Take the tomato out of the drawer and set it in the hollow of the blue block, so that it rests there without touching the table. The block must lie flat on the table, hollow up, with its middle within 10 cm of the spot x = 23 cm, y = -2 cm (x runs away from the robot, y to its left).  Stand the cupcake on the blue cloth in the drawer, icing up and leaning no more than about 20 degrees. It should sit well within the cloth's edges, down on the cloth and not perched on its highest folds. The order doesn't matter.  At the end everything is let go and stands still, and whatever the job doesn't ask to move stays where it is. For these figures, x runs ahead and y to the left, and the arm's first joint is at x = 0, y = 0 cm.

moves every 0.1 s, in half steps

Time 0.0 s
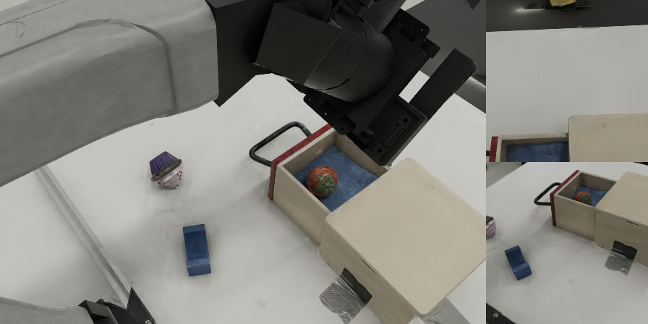C554 R533587327558568545561500421073

R482516492495490505484
R462532486490480510484
R440548476483468518494
R420570468477460525507
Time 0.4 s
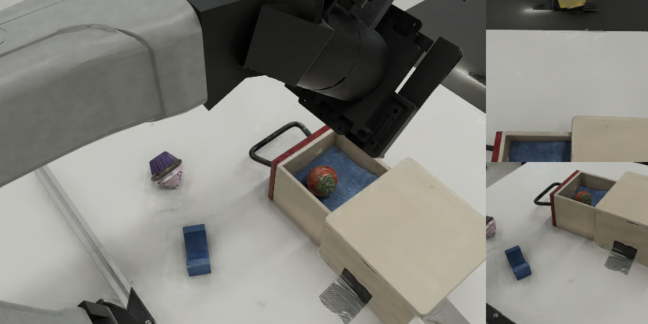C554 R531586326556568548567497426058

R406592461470458533500
R399602458467456538500
R396600455467454536500
R394594455467454536500
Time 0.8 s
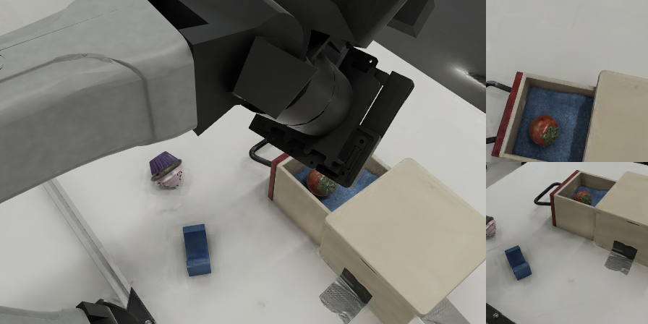C554 R521596322540578547580496439058

R392588455466454532500
R394586455466454532500
R390586456465452530500
R392584451465454528500
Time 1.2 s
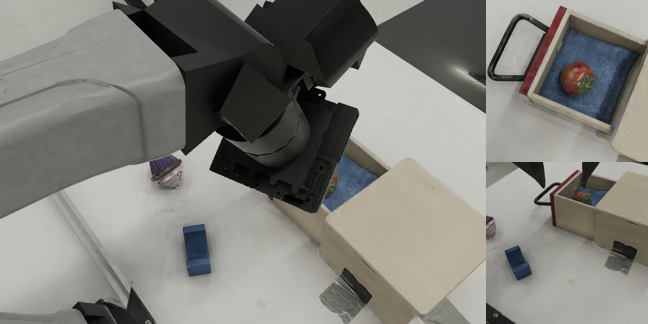C554 R510606317524587542590496457058

R394582451463454526500
R399576450464456524500
R423558455469468519500
R433554453471474516500
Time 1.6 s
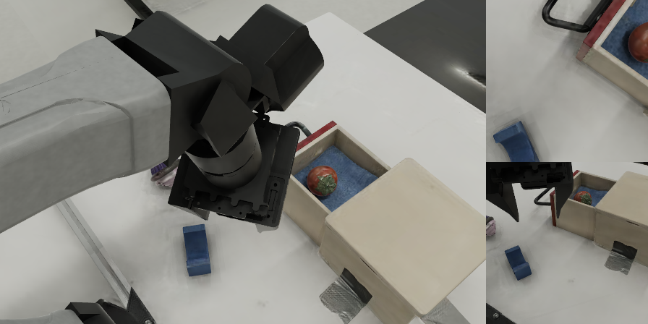C554 R499614314510593535597498477058

R441548455472478512500
R441550453472478512500
R449544454471482510500
R456538454473484510500
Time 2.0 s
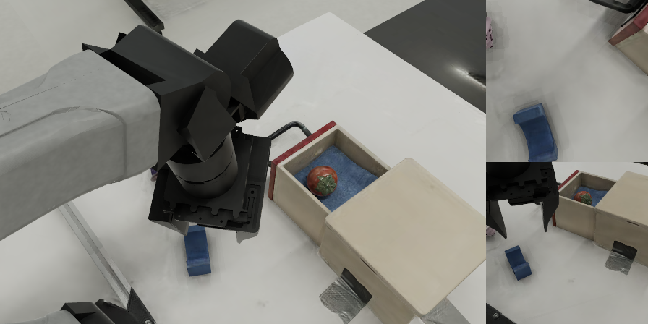C554 R493618313505595530599499487058

R460534457475486507500
R462532457477488507500
R464532456477490507500
R466530456477492509500
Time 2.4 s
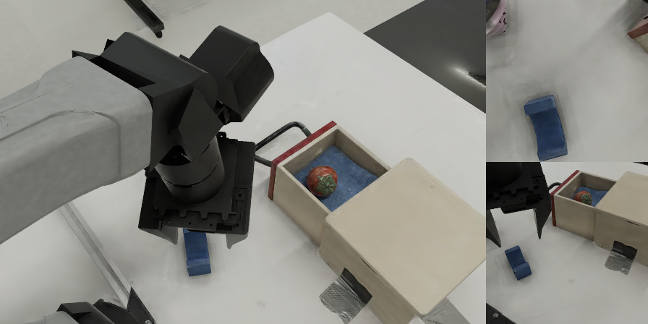C554 R490620311504596526600498493058

R467530458477492509500
R469530458479492508500
R471526459479494508500
R476522462481496506500
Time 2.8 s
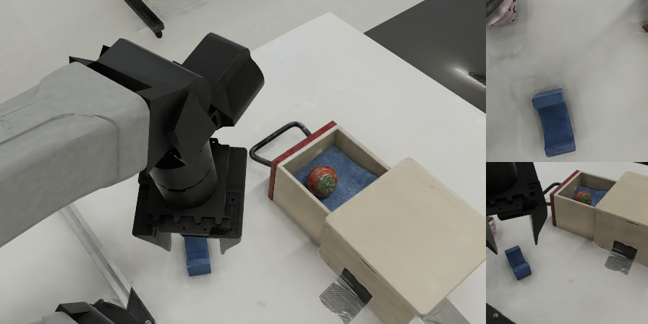C554 R489622310502597524600499496058

R480518465483496506500
R480518465483498508500
R480518465485498507500
R480518465483498508500
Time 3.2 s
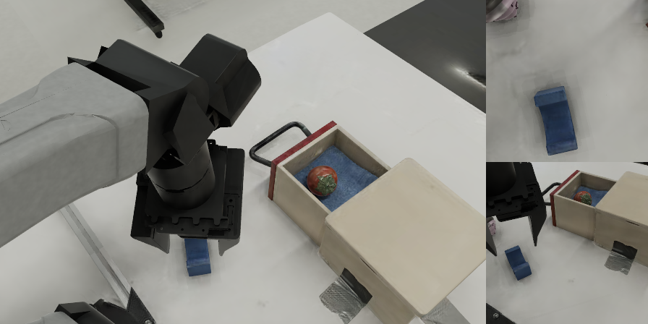C554 R488623309502598522600499496058

R483516469485498507500
R489508478491498504500
R494504489
R497502497
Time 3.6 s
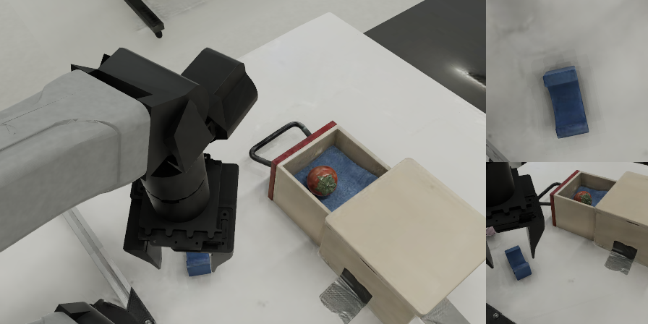C554 R486624306499599516600502497058

hold
hold
hold
R506518511504488499500
R510536520506474499500
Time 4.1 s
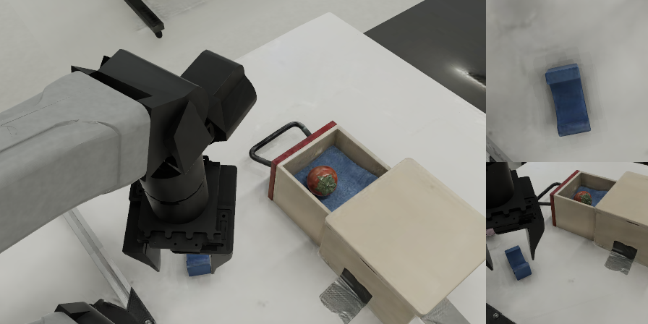C554 R486625305498599515600502500058

R513556534508466498500
R516562548512466498500
R518558557516470499500
R518536555518480498500
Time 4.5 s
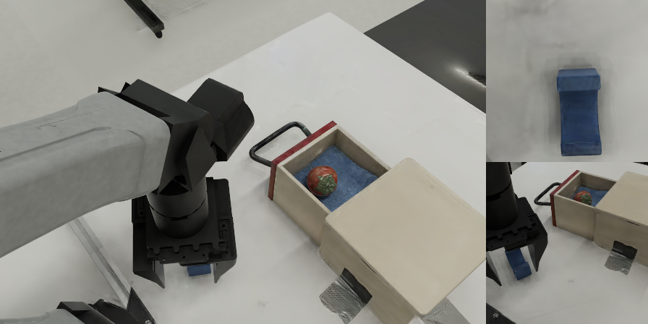C554 R486634306495599512599503515058

R514528556518488498500
R509526553518494498500
R504530546515496501500
R502528538513498501500
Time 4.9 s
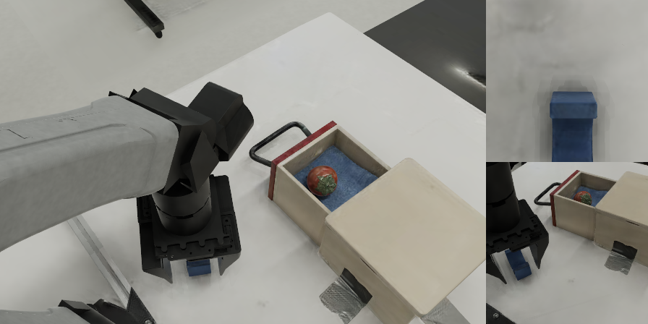C554 R487638309496599514598501519058

R502524538513500501500
R502520538513500501500
R502520536513502503500
R501520535511502504500
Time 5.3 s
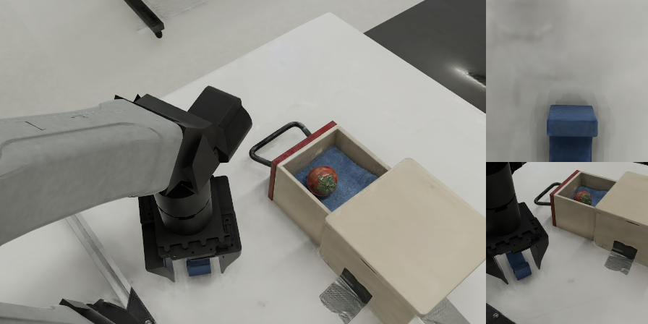C554 R488641311496599514598500521058

R499518533511504504500
R498514531511504504500
R498510529511504504500
R497506525511504504500
